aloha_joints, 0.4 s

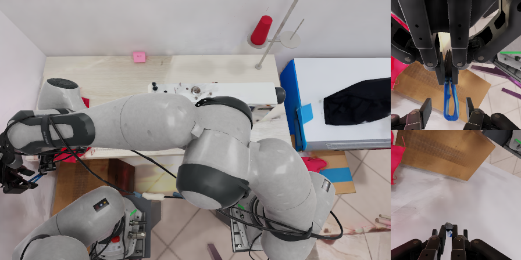R joints 50 42 22 -85 42 133 102, 168 487 206, -54 49 -69, -81 -51 28, 14. L joints 35 -27 24 -159 15 116 103, 140 528 192, -19 -20 -96, -81 -51 27, 53. Camera 67 8 919, 30 -6 -95, -5 -100 5
[0.604, -0.474, 0.417, -2.770, 0.262, 2.032, 1.792, 0.59, 0.877, 0.729, 0.385, -1.490, 0.738, 2.314, 1.778, 0.15]

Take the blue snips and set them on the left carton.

[0.609, -0.493, 0.415, -2.774, 0.266, 2.017, 1.791, 0.00, 0.876, 0.726, 0.385, -1.495, 0.737, 2.313, 1.777, 0.00]
